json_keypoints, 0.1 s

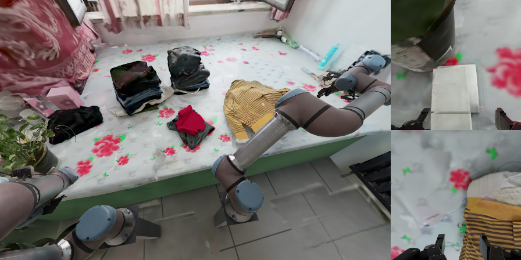R 530 -1025 223, 36 -12 -92, -2 99 -13, 51. L 226 667 80, 35 25 -90, 23 -96 -18, 87. Camera -110 -63 844, 61 -9 -79, -15 -99 0
{"right": {"points": [486.4, -1010.8, 333.4, 530.8, -1060.0, 227.3, 529.3, -989.6, 217.8]}, "left": {"points": [184.3, 636.9, 188.3, 237.9, 616.1, 70.2, 213.7, 718.3, 89.5]}}

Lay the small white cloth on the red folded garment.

{"right": {"points": [486.5, -1010.8, 333.5, 530.8, -1060.0, 227.4, 529.4, -989.8, 217.9]}, "left": {"points": [173.5, 638.2, 186.7, 229.2, 618.2, 69.3, 200.9, 720.3, 87.7]}}
